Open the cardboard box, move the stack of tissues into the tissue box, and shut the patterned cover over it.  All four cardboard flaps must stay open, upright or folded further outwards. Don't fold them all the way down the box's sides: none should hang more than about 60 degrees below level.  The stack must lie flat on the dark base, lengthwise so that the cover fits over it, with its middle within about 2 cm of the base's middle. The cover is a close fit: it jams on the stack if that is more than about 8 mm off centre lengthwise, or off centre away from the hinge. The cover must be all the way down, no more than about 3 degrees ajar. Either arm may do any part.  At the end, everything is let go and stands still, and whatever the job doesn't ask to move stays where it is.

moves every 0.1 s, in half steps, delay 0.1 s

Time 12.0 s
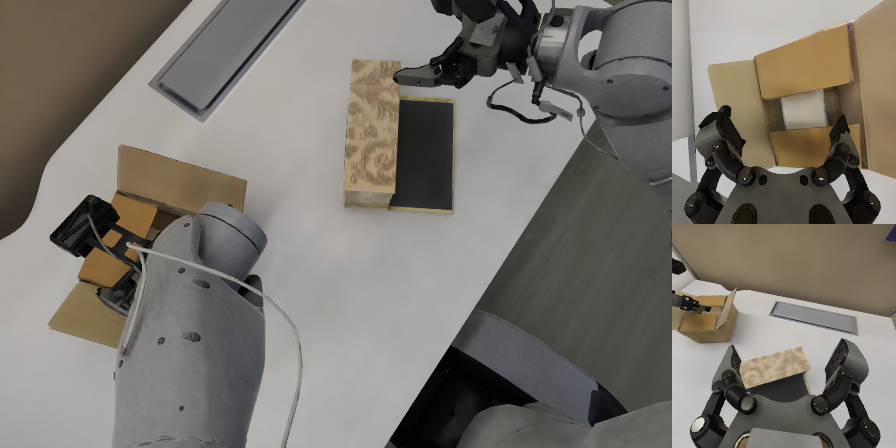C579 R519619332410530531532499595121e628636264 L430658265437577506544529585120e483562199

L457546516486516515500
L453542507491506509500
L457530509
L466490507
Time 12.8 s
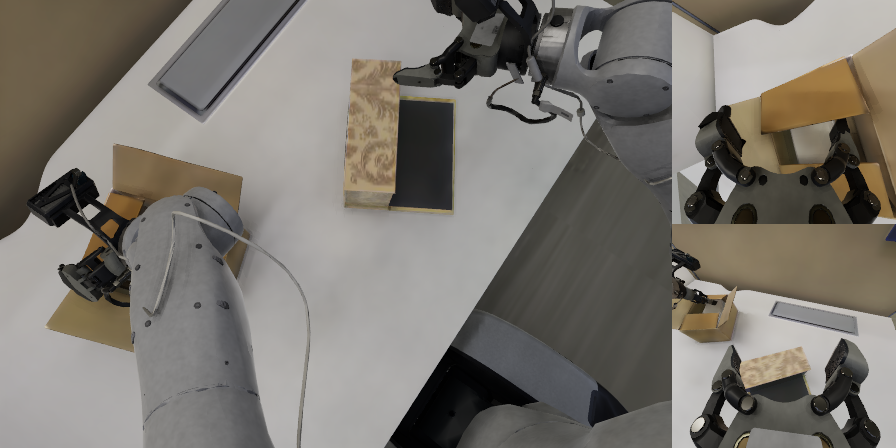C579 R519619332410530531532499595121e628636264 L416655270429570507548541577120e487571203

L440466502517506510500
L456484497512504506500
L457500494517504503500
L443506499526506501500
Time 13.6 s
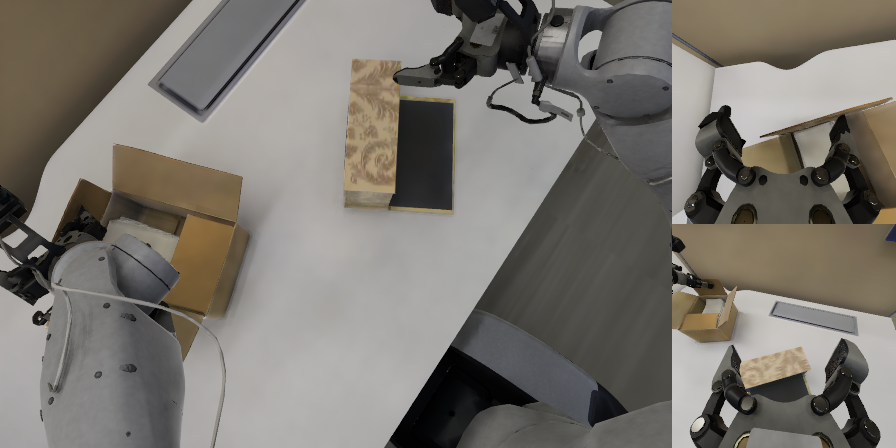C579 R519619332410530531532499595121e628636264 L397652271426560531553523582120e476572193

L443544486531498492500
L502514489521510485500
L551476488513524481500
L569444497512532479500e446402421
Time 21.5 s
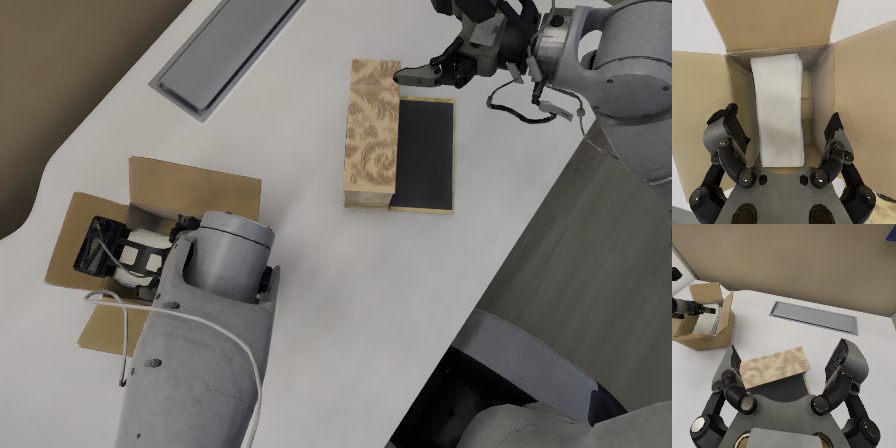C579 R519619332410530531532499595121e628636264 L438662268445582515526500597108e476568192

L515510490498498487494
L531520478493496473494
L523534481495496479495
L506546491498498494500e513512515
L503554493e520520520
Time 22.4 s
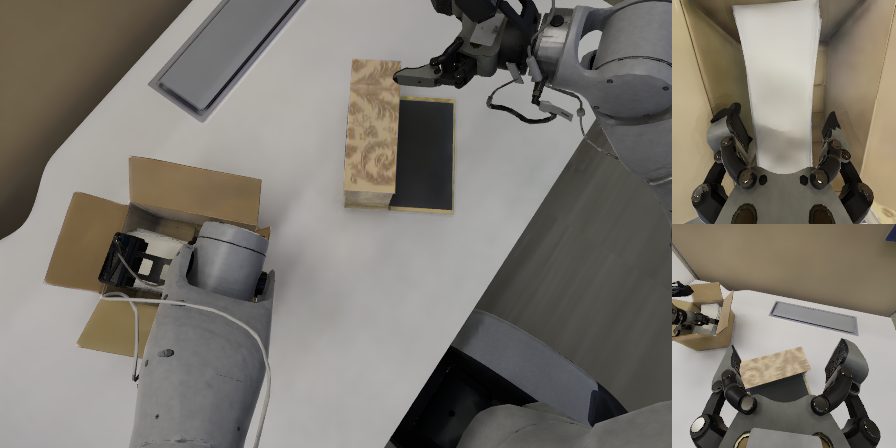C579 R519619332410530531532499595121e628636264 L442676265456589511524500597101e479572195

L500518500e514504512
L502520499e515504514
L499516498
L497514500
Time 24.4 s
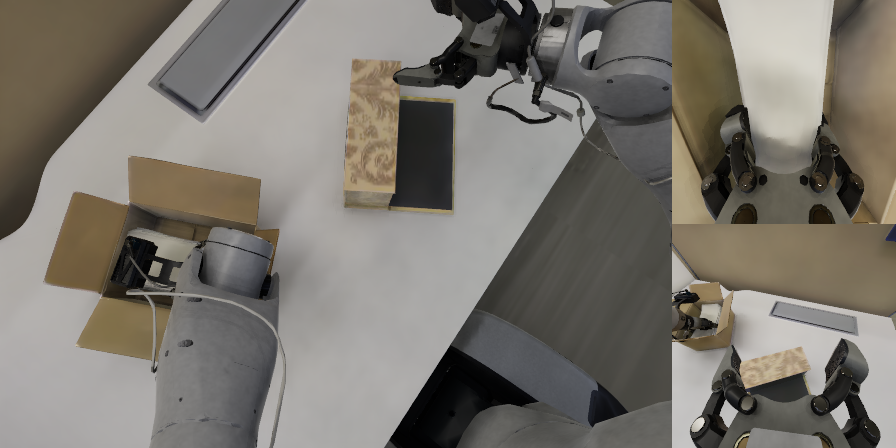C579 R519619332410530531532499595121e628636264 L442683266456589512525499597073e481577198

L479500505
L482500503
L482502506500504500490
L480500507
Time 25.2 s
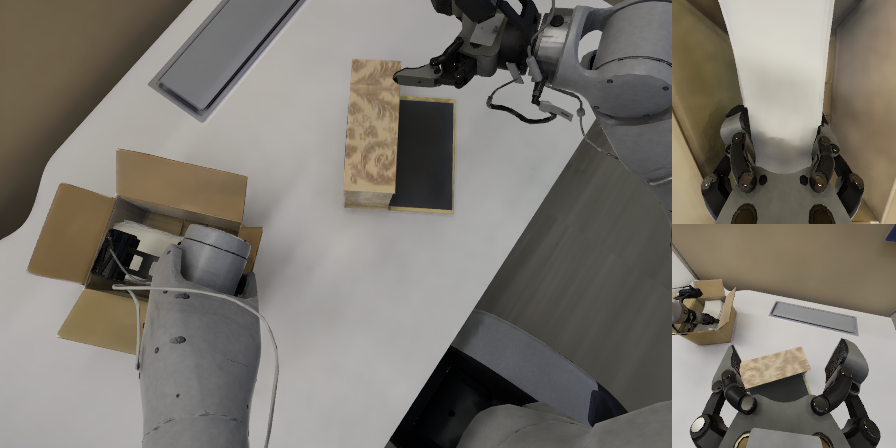C579 R519619332410530531532499595121e628636264 L436682267457589514529499596073e482579198

L485500506
L488500504
L495500503
hold
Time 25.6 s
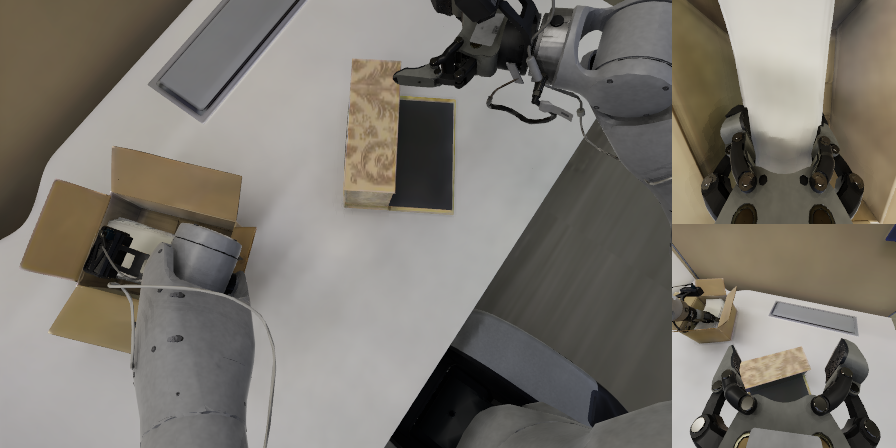C579 R519619332410530531532499595121e628636264 L433682268457589514530499595073e483580199

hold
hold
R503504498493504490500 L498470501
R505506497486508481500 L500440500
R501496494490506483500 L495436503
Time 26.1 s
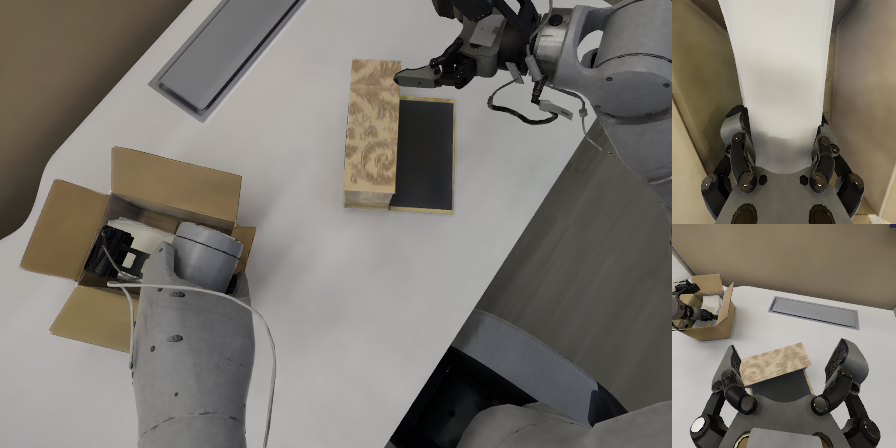C579 R520621332413537532535501594121e628636266 L434680268458589514531500595073e482577198

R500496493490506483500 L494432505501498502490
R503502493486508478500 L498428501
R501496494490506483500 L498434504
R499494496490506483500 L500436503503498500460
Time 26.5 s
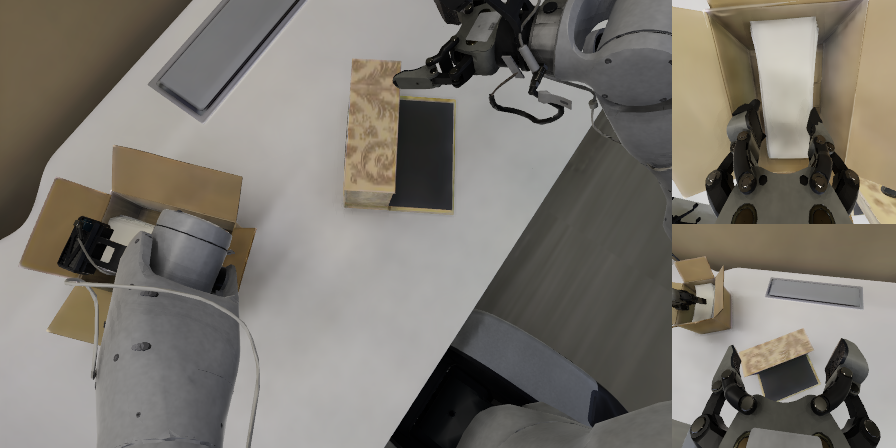C579 R521622331421552532541505591121e626633274 L433666268457589514530500595051e480566197

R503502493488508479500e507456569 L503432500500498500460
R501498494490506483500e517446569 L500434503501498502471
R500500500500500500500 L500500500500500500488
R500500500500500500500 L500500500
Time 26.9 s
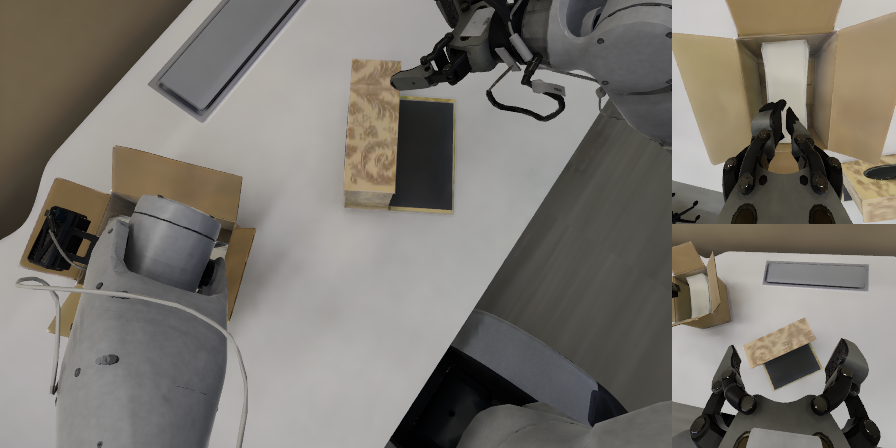C579 R521622329428562531545507589121e626627284 L433656268456589514529500596000e479557195

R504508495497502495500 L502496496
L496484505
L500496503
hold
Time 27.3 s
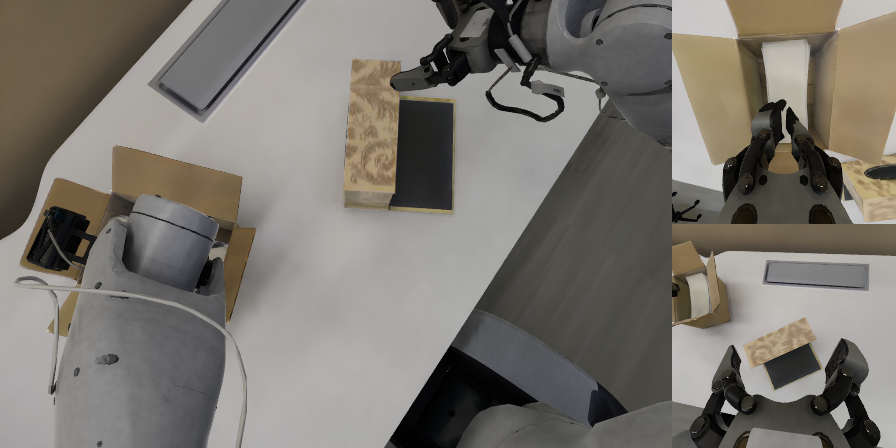C579 R522623329429563531546508589121e627627284 L433655268456589513530500596000e479557195

hold
L503510500503500500540
L503520500503500500540
L502530499502498499540
L498532501502498499540
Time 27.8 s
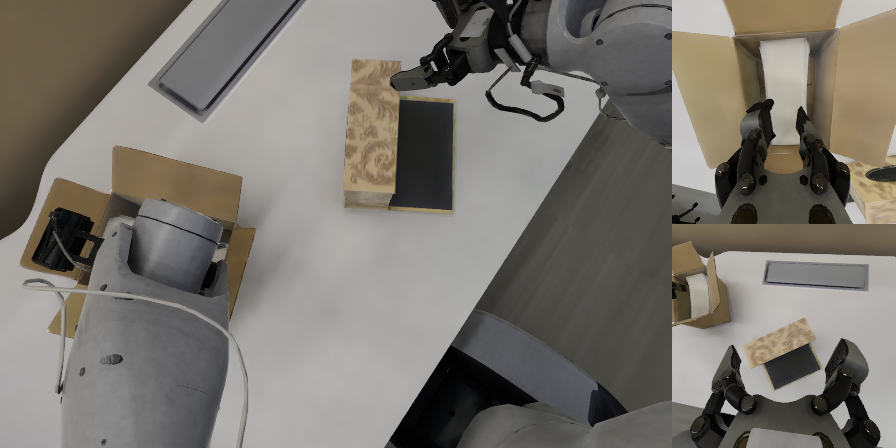C579 R522623329429563531546507589121e626627284 L433658268456589514529499596035e479559195

L498530504500500500540
L498532504500500500540
L500544503500500500532
L499556498500500500518
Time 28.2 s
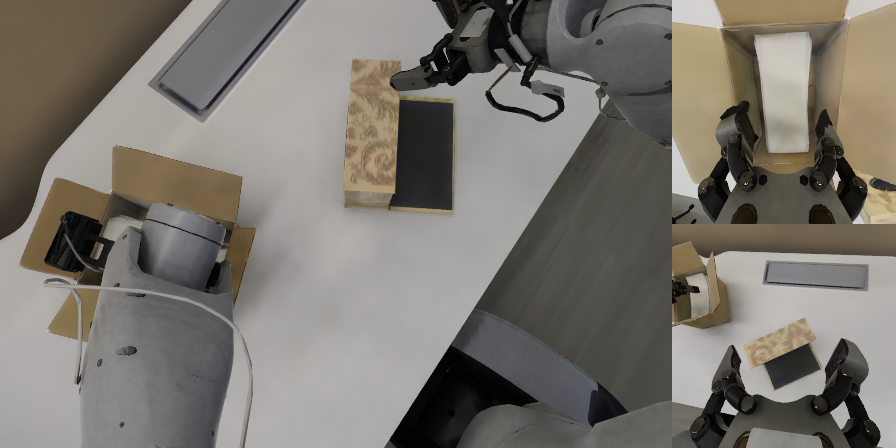C579 R522623329429563531546507589121e626627284 L433664269456589515529499596090e480565196

L502560499500500500507
L499550498
L500540500
L499522498
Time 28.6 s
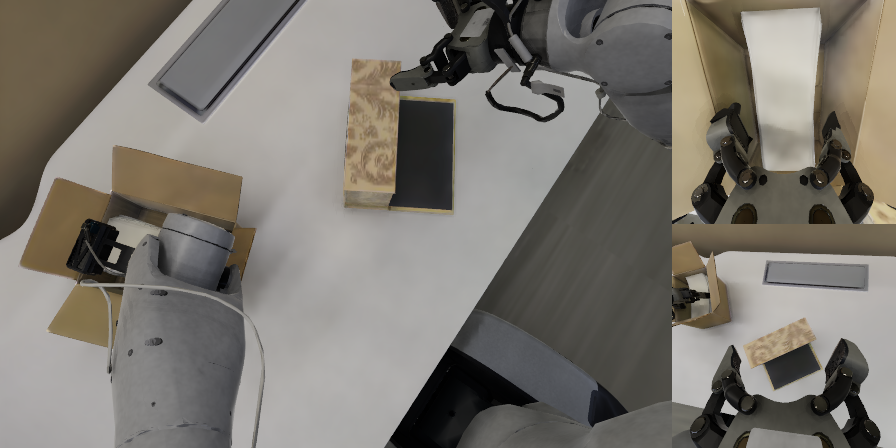C579 R522623329429563531546507589121e626627284 L433674269456589515529498596102e481573198

L500520500
L498520501
L502522499
L502518499
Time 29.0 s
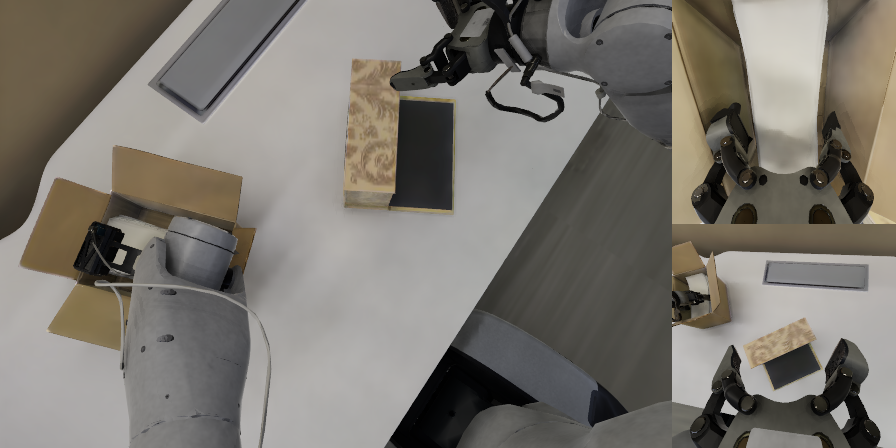C579 R522623329429563531546507589121e626627284 L433678269456589515529498596102e482577199

L500516500
L500516500
L500516500
L500512500
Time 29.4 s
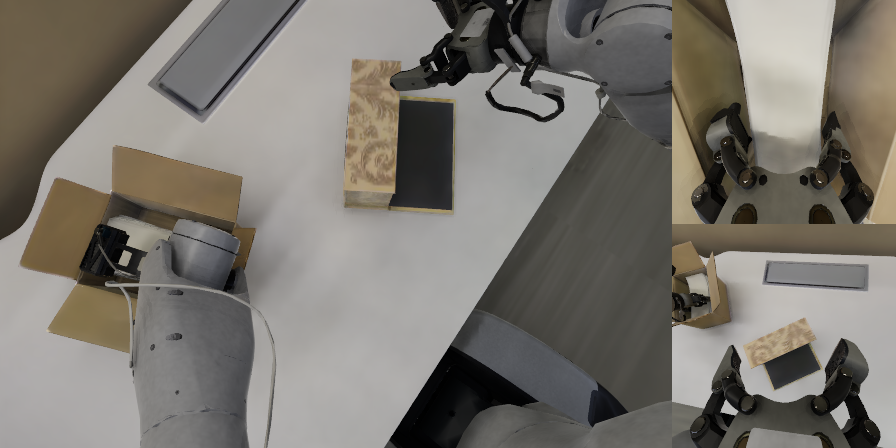C579 R522623329429563531546507589121e626627284 L433682269456589515529498596102e484581199

L500506500498500501460
L500502500498500501460
L500500500500500500460
L500502497500500500460
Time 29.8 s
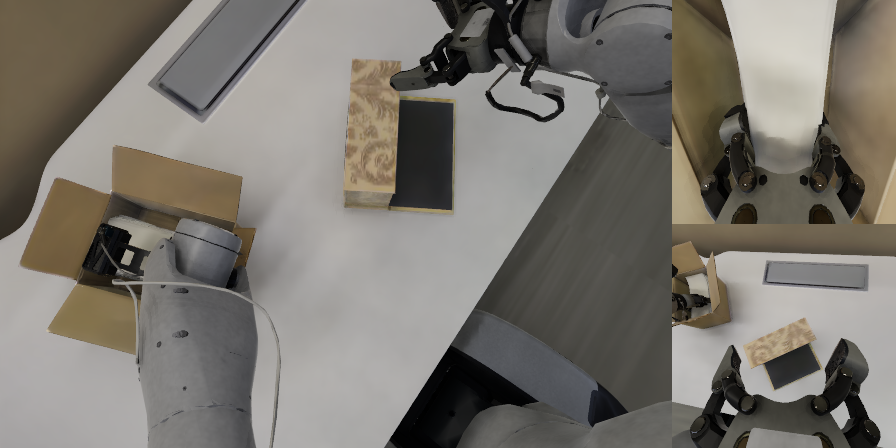C579 R522623329429563531546507589121e626627284 L433682269456588514529499596073e484582199

L500502497500500500460
L502502499499500498460
L500500500499500498460
hold
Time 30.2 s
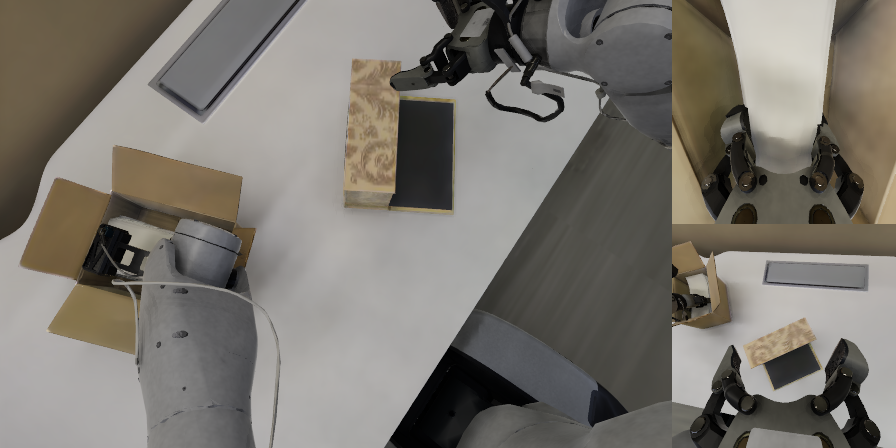C579 R522623329429563531546507589121e626627284 L433682269456589514529499596073e484582199

hold
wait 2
L500484500
L500468500
L498472501
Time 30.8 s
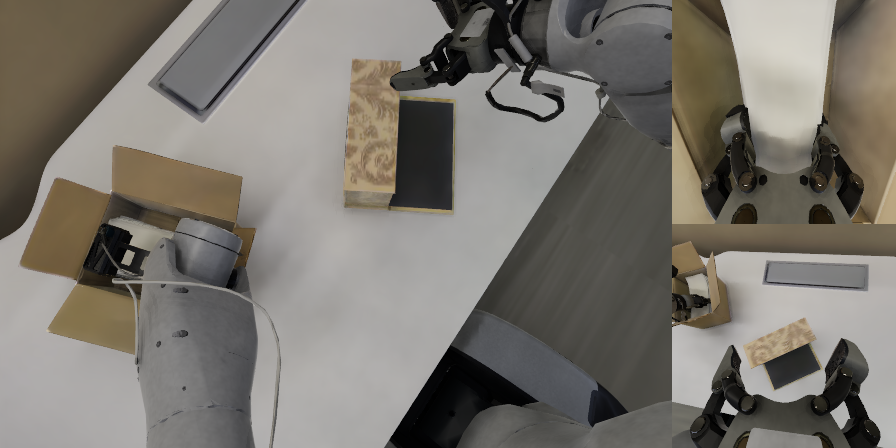C579 R522623329429563531546507589121e626627284 L433682269457589514529500596073e484581199

L494484502
L498496501
L498496501
L497496502
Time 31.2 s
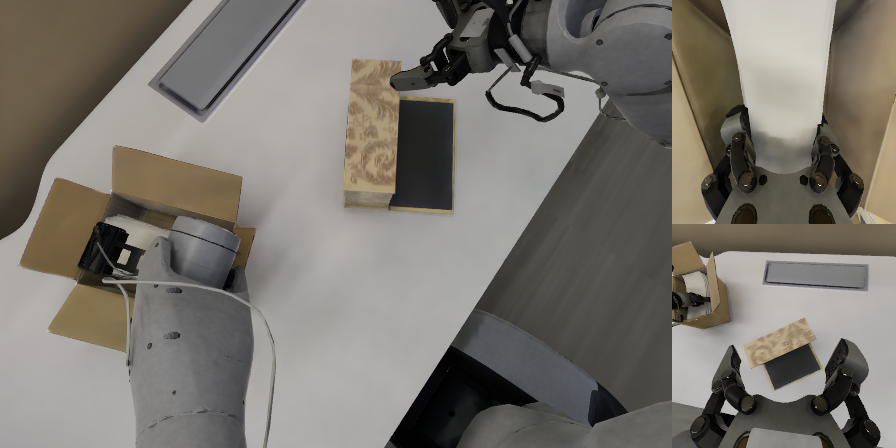C579 R522623329429563531546507589121e626627284 L433679269456589514529500596073e483578199

L497496502
L498496501
L498498501
hold
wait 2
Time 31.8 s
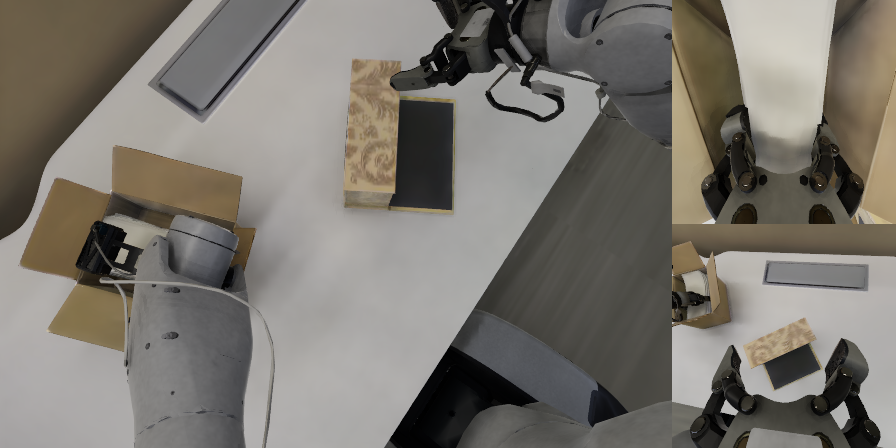C579 R522623329429563531546507589121e626627284 L433679269456589514529499596073e483577199

hold
R500500500500500500491 L502472499
R500500500500500500491 L500440500
R500500500500500500494e523476515 L497444502
R503504498492504489500e519448548 L495444503
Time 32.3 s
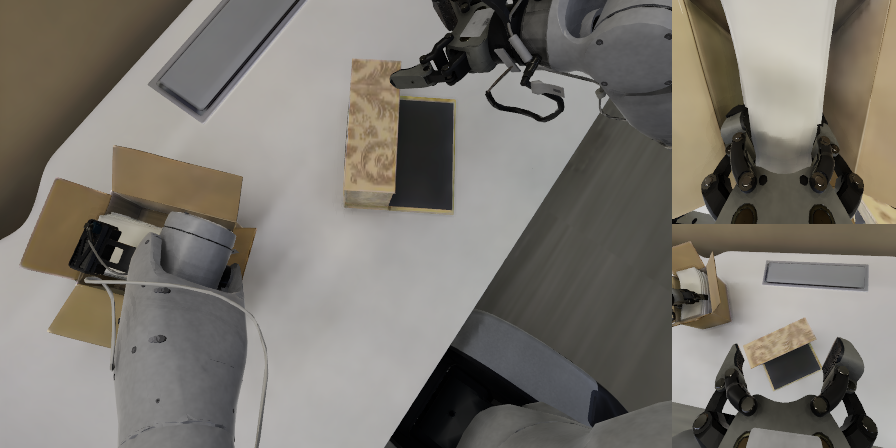C579 R521622329429563531546508589113e627626285 L433672269456589514529500596073e481572198

R512512496483508473500 L502438499
R506502501489506481500 L500448503
R501496502491508484500e499432557 L498444504
R505506497485510476500e495416565 L504438499
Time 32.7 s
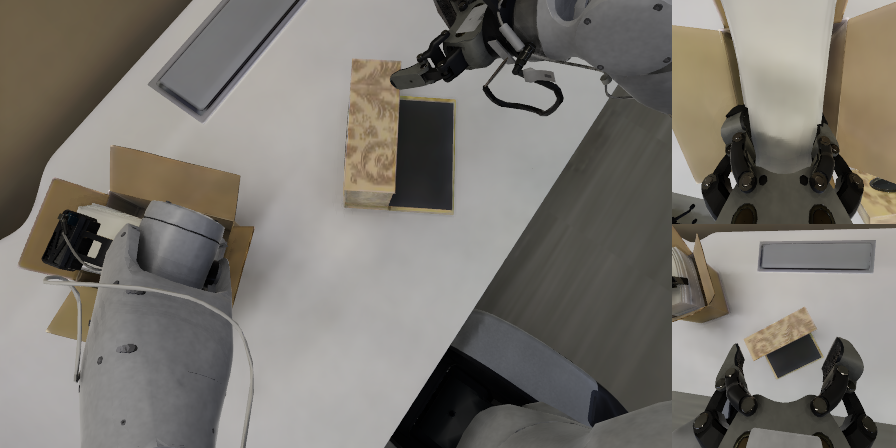C579 R523624328439574528551510586113e627617295 L433662269456589514529500596073e480563196

R509500506492506479500 L500446503
R505496506492506486500 L504446502503504500490
R504502499488510484500e484446536 L516440498500506500490
R503502500488510479500e487420544 L517422503501508502490
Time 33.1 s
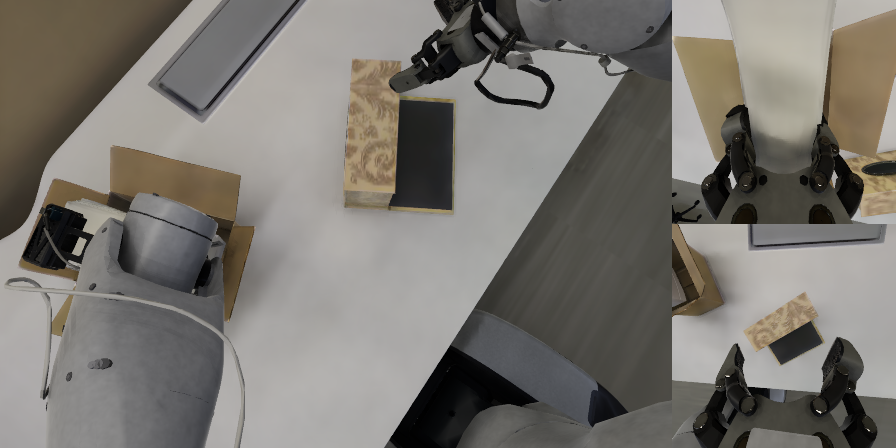C579 R524625326451584524556509582113e625606303 L434651268456589514530500595073e479554194

R506498508495506486500 L510450503
R507496510493508487500 L518456502500506500490
R507504500487510482500 L530448501499510498490e521444492
R507500503489510481500 L531438505500512500490e526436491
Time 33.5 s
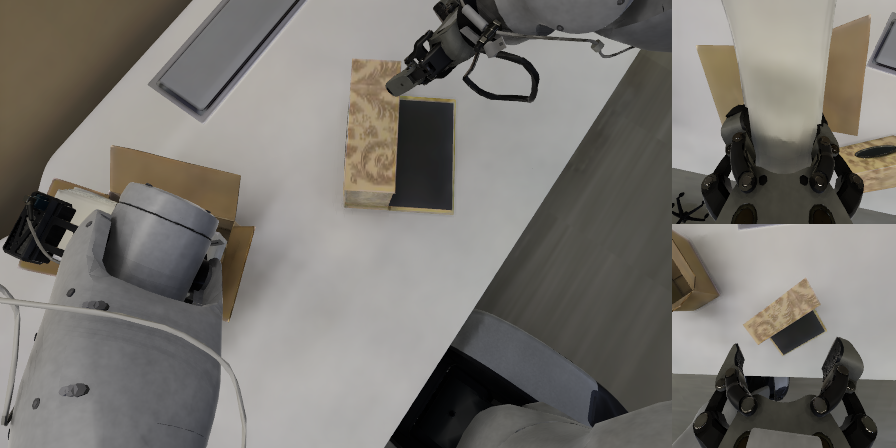C579 R525627325463591518561509579113e622594309 L438641269458589517535499594073e480545191

R508494504488512477500 L533454501500522503490
R506496498483514473500 L549478499501534502490
R506496495482518468500e450386519 L561494496500538500490
R507496493481518467500e439386512 L568498498498538501490
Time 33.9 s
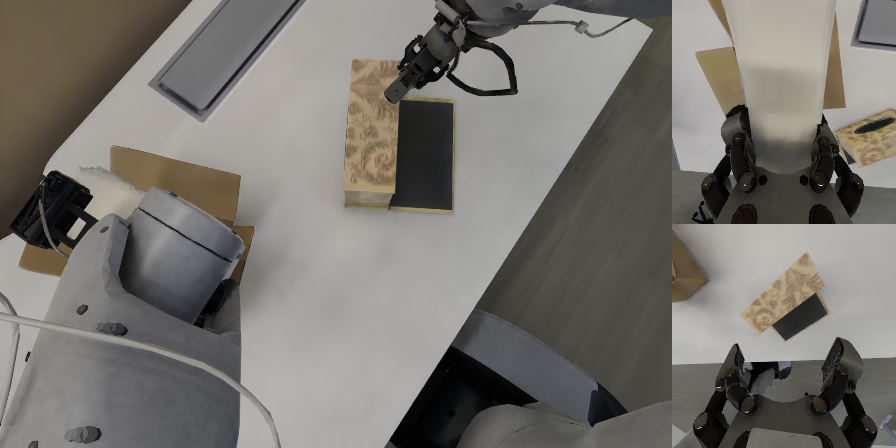C579 R526629322480597509566507575113e616579314 L446633269461589525552499586073e484535189

R506494491480524472500e446408504 L569502500498538501490
R503492493483532480500e458436500 L570502501500538500490
R497498490486534491500 L569502500500538500490
R499506481485534496500 L569502500500538500490
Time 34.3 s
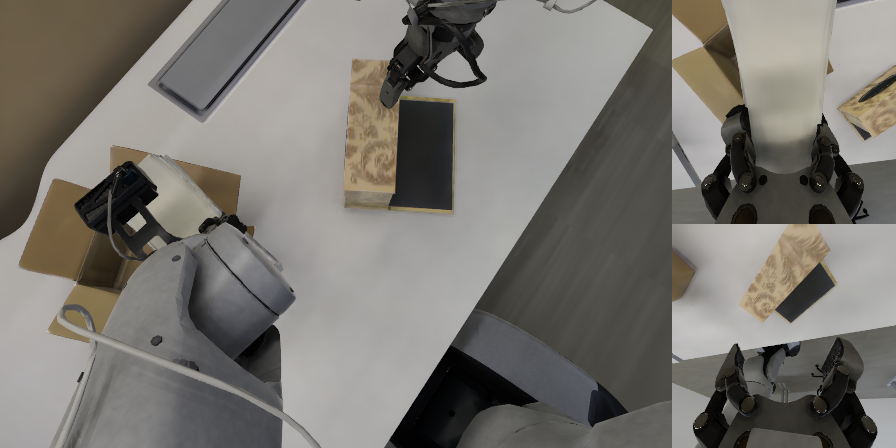C579 R527628318497600496580504560113e606562315 L462634270470589535576499565073e486529186

R500508476480536497500 L567502501500538500490
R502506482484538494500 L567502501501538502490e499492488
R502500486487542495500e474388464 L569502500501538502490e497494490
R504500485488544494500e476408466 L573504502499538498490
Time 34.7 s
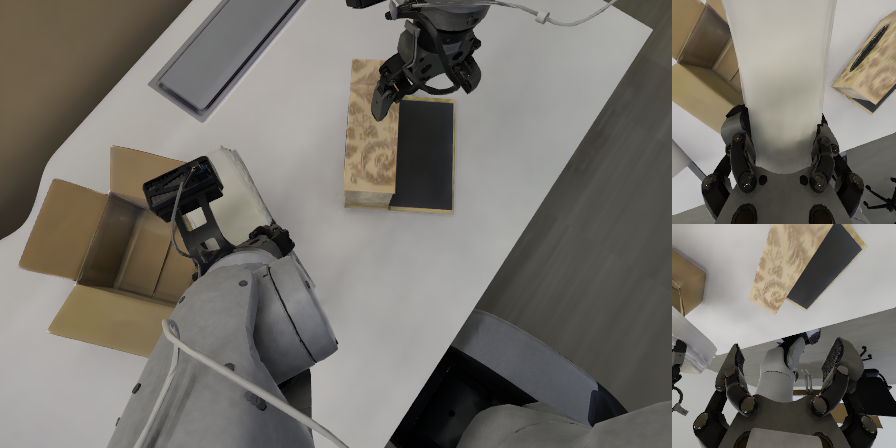C579 R526630311497599483590510542113e603552312 L474635270479589541589500545073e487527184

R503502480485542493500e476432470 L570506501500538500490
R504504478485536493500 L567508501500538500490
R501508474485536493500 L570514499500538500490
R501508470484536494500e486470483 L572514500498538501490
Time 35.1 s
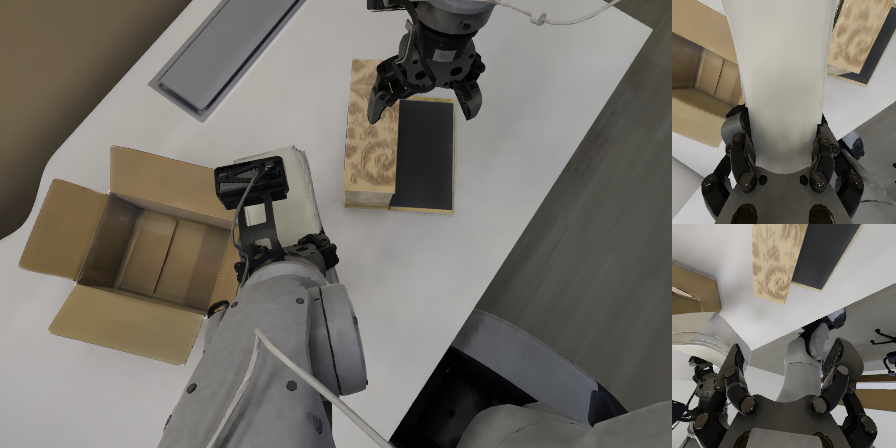C579 R526631306494596473598510514113e599539307 L488636270492589546598499519073e488526185

R503510470485534493500 L573520499498538501490e498512511
R503508470485534493500 L573524502500536500490e495518513
R505506479489520495500e491480487 L550520498500522497490
R503506483492518496500e486476483 L543518499499520498490
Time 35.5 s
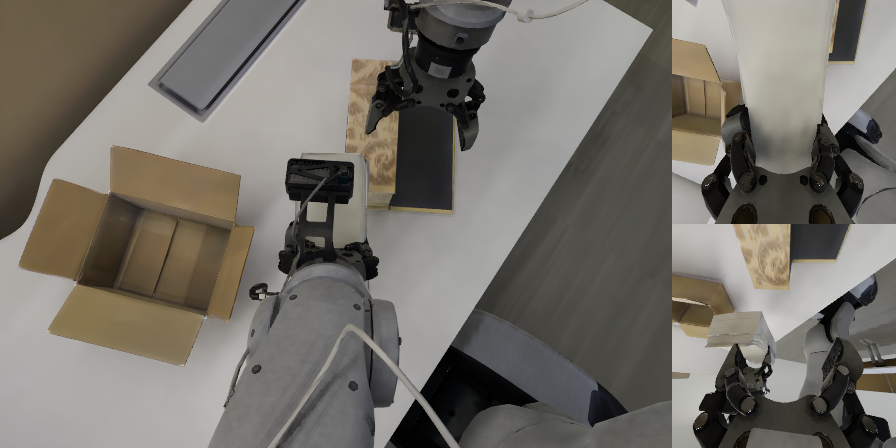C579 R525632299490593464599508491113e598535305 L501640270502589546600500494073e488528187

R500506480489522495500 L546520499500524500490
R503508480489522495500 L547522501500524500490
R503506490493514497500e480474480 L530512501500514500490
R503504490496510498500e471468474 L523510501500510500490e494514505
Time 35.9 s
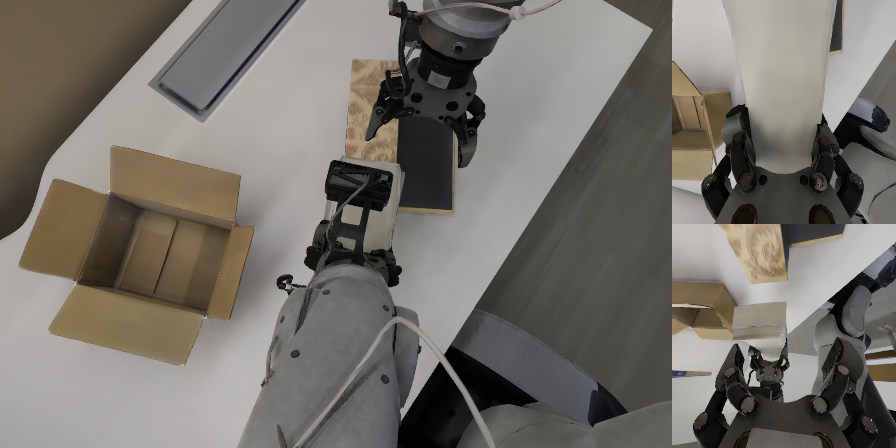C579 R524632295486590459597505477113e596532303 L509644269509589545598500480073e489530190

R504504492497512495500 L524510503500512500490e490516503
R504504492495512496500 L526510501500512497490
R503504493496510498500e478482479 L518506502502510499490
R503504493496508498500e470476475 L516506501500508500490
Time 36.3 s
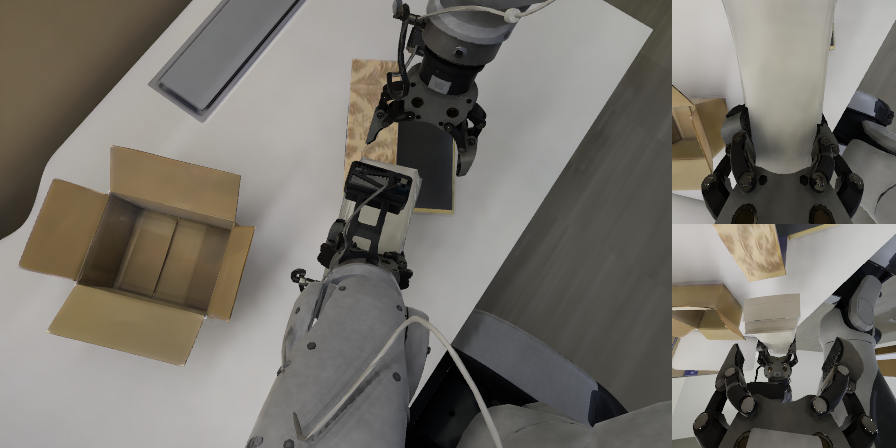C579 R524633293483588457595504470113e592527299 L514645269513589544596500471073e489532191

R505504497498508497500 L518508502500508500490
R502504496498508497500 L518508502500508500490
R503504493496508498500e481488484 L517506500500508500490e490514503
R501504494496506498500e476486480 L513504501e486514498
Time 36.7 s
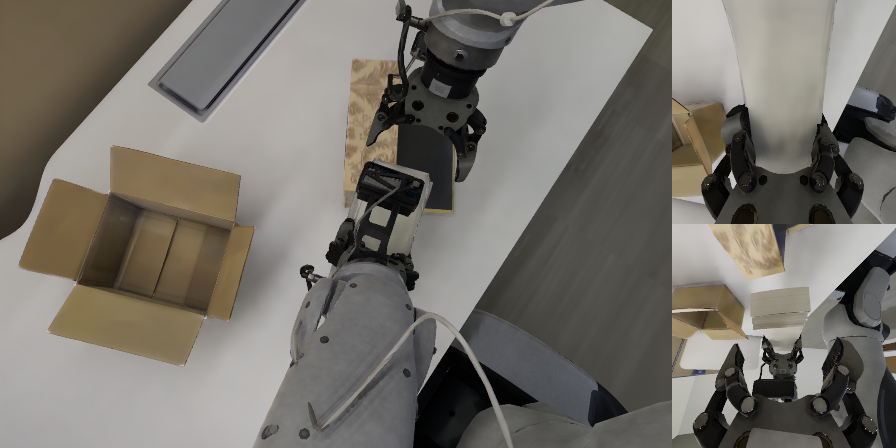C579 R524633292482588456594502466113e588525296 L516647269514589543594501467073e489533192

R506504501 L508500501
L504500502
hold
hold
